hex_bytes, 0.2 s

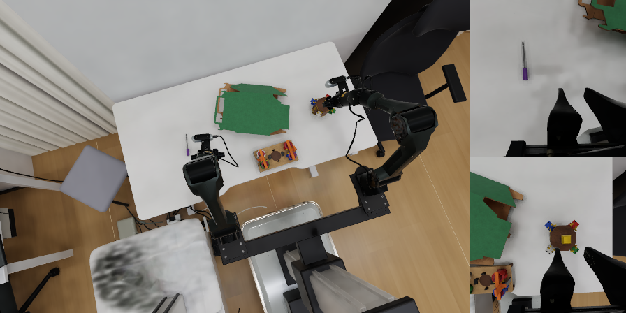R 441 1088 482, -10 94 32, 96 0 28, 46. L -113 1158 256, -3 94 33, 100 0 9, 38. Camera 1255, 0 98 21, 100 0 0

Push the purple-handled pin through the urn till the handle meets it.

8008008008008008008BB7F971B85D80486B7E79E8
